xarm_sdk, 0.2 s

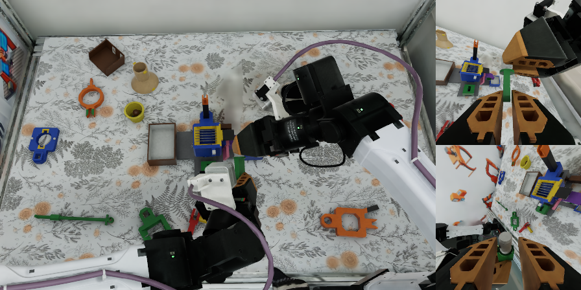R 268 -47 256, 0 80 -59, 32 -56 -76, 30. L 213 -40 235, 89 -30 -35, -13 -89 43, 8. Camera 5 -2 845, 42 0 -91, -1 -100 -1
right.set_servo_cartesian([268.3, -46.9, 255.8, -127.9, -15.2, 11.4])
right.set_gripper_position(274)
left.set_servo_cartesian([213.4, -40.5, 234.7, 129.2, -56.0, 37.1])
left.set_gripper_position(77)

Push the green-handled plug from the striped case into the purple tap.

right.set_servo_cartesian([267.9, -49.6, 258.0, -127.9, -15.0, 11.4])
left.set_servo_cartesian([214.3, -42.4, 235.7, 127.7, -56.1, 38.5])
left.set_gripper_position(0)
